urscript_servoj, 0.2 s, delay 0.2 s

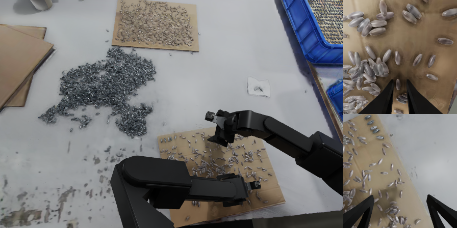R joints -56 16 71 -74 -54 17 63, 497 32 92, 18 39 -90, 94 -34 4, 79. L joints 62 -20 -109 107 59 11 -66, 276 5 23, 0 -10 -99, -100 -8 0, 20. Camera 259 284 820, 39 -12 -91, -8 -99 10
servoj([-0.9778, 0.2718, 1.2305, -1.2889, -0.9373, 0.2917, 1.0954]) # right
rq_move(53) # right
servoj([1.0840, -0.3428, -1.9105, 1.8613, 1.0237, 0.1907, -1.1579]) # left
rq_move(205) # left

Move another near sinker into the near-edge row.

servoj([-0.9067, 0.4076, 1.1463, -1.4124, -0.9397, 0.2939, 1.0817]) # right
rq_move(51) # right
servoj([1.0809, -0.3445, -1.9121, 1.8544, 1.0201, 0.1895, -1.1490]) # left
rq_move(255) # left
